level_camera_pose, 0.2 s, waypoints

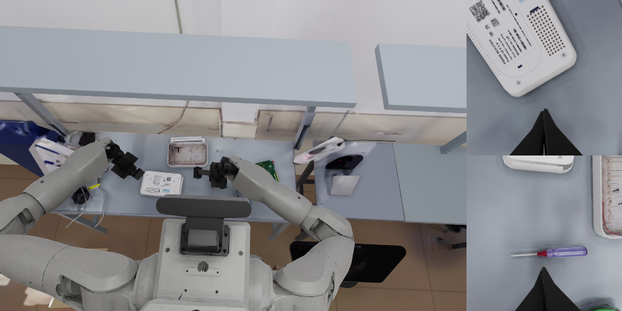R -62 1278 415, -34 94 4, 1 -4 100, 0. L -404 1299 449, 22 96 -15, -59 1 -81, 0. Camera 1372, 2 92 38, 100 -2 0
R484820354466594504501496600000 L399825362522596485441501419000

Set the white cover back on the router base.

R459824355471596501498498600000 L397829360522596484443500418000
